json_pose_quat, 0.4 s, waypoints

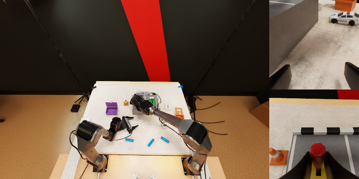R 428 41 143, 80 7 -60, 9 -100 0, 16. L 271 74 46, 44 -81 -37, -88 -48 0, 70. Camera -68 43 876, 63 4 -77, 2 -100 -3
{"right": {"position": [0.428, 0.041, 0.143], "rotation": [0.021, -0.893, -0.038, -0.447], "gripper": 0.016}, "left": {"position": [0.271, 0.074, 0.046], "rotation": [0.287, 0.713, -0.422, 0.481], "gripper": 0.070}}

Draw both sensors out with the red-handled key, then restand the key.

{"right": {"position": [0.426, 0.039, 0.200], "rotation": [0.009, -0.890, -0.022, -0.455], "gripper": 0.000}, "left": {"position": [0.270, 0.074, 0.043], "rotation": [0.282, 0.717, -0.417, 0.481], "gripper": 0.072}}
